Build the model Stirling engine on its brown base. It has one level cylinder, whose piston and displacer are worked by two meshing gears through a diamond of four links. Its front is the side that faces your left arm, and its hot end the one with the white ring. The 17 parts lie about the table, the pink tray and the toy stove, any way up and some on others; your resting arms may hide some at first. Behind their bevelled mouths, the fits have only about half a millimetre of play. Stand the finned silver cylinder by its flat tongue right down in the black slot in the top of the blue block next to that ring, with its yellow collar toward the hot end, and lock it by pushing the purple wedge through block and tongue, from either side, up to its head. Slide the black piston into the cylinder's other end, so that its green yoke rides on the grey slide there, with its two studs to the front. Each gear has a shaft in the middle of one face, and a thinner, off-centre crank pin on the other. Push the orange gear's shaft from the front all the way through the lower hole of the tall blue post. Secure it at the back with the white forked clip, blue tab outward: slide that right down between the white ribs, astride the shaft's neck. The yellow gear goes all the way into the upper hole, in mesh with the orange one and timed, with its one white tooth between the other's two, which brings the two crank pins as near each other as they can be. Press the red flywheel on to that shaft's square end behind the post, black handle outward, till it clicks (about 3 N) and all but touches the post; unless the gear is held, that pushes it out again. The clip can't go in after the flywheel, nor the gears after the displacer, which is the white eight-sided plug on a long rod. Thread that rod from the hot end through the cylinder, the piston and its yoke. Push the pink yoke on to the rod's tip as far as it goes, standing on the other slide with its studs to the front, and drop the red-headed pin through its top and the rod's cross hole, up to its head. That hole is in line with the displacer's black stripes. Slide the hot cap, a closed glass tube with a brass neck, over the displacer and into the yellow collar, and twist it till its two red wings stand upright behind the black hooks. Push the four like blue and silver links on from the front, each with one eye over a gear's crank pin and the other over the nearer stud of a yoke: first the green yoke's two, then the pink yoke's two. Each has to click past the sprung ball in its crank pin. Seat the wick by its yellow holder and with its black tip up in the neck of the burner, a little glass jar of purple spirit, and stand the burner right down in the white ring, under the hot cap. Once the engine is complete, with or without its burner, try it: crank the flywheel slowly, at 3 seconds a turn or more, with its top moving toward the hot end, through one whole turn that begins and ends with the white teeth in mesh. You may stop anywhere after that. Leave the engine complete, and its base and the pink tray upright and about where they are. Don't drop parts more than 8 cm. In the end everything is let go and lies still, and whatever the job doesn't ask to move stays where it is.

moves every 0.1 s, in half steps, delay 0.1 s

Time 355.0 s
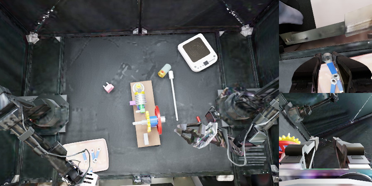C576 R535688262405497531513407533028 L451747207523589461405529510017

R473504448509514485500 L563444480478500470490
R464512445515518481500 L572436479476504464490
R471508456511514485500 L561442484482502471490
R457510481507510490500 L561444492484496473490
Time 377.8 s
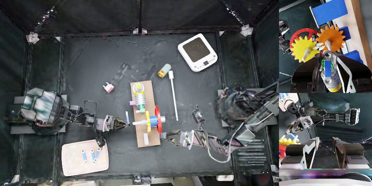C576 R521693257403518518484402510027 L492741271599508490496595532017

L502514500
L498510502
L496508504
L496510504
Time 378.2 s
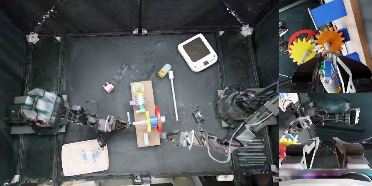C576 R521693257403518518484402510027 L493742271599509490495595532017

L496508502
L496508502
L496506502
L496504502
L496504502
L496504502
L496504502
L496504502
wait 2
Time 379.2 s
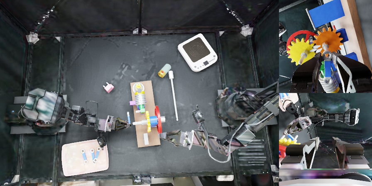C576 R521693257403518518484402510027 L493743271599510490494595532017

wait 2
L506498500
L512498501500502498490
L518500503
L518498501
L514496499
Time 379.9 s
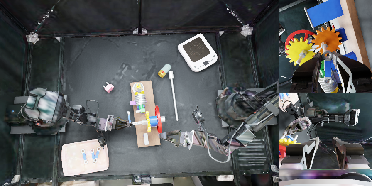C576 R521693257403518518484402510027 L494743272599510490493594532017

L510496497
L508496497
L506496496
L508496497
L506498498
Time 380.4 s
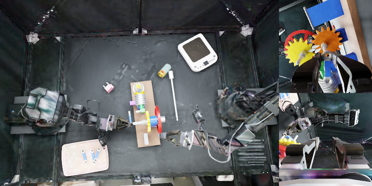C576 R521693257403518518484402510027 L495743272599510490494594532017

L504498498
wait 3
L504500502
L506498500
L508500503
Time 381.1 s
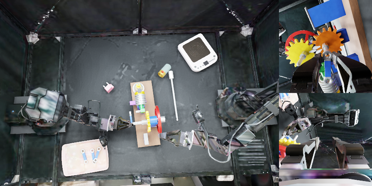C576 R521693257403518518484402510027 L496743272599509490494595532017

L508500503
L510500503
L512500503
L514500503
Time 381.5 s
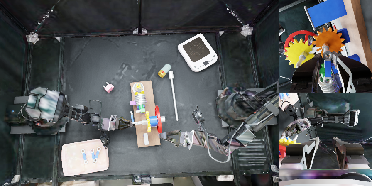C576 R521693257403518518484402510027 L497743272599509490494595532017

L514500503
L512500503
L512500503
L512500501
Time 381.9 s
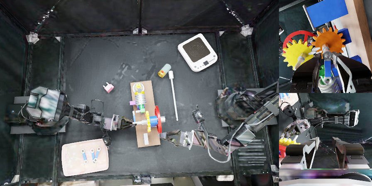C576 R521693257403518518484402510027 L500743272599509490494595532017

L510500503
L512500503
L512500503
L516498503
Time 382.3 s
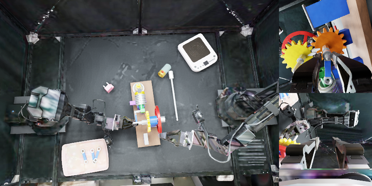C576 R521693257403518518484402510027 L502743273599509489494595532017

L516500503
L516500503
L514500501
L516498501
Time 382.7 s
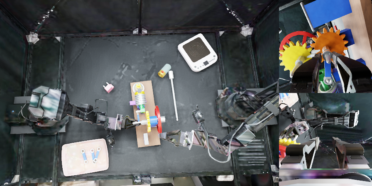C576 R521693257403518518484402510027 L504743273599509490494595532017

L514498501
L510500501
L504500502
L500500500
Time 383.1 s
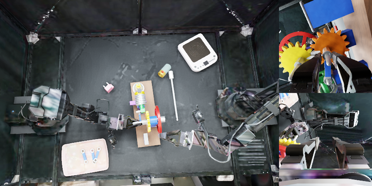C576 R521693257403518518484402510027 L506743273599509489494595532017

hold
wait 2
L500500500500500500519
L500502500500500500519
L500500502500500500515
